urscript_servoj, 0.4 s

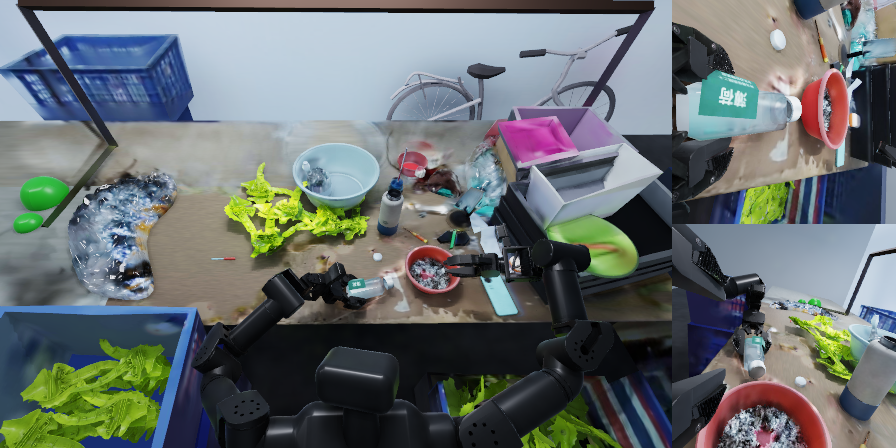R joints -100 -66 80 -60 -100 86 53, 479 -301 200, 21 91 -37, 21 -41 -89, 81. L joints -50 34 -47 -109 38 52 -34, 490 -54 22, 21 -81 -55, -97 -25 -1, 55. Camera -96 58 1105, 64 -2 -77, -2 -100 1
servoj([-1.7412, -1.1487, 1.4034, -1.0545, -1.7382, 1.5093, 0.9318]) # right
rq_move(5) # right
servoj([-0.8650, 0.5916, -0.8186, -1.8992, 0.6565, 0.9019, -0.5987]) # left
rq_move(84) # left

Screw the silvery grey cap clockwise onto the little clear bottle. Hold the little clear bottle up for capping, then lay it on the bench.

servoj([-1.8271, -1.1578, 1.5474, -1.0661, -1.7696, 1.4722, 0.9649]) # right
rq_move(6) # right
servoj([-0.8669, 0.5916, -0.8278, -1.8902, 0.6477, 0.8965, -0.6018]) # left
rq_move(212) # left
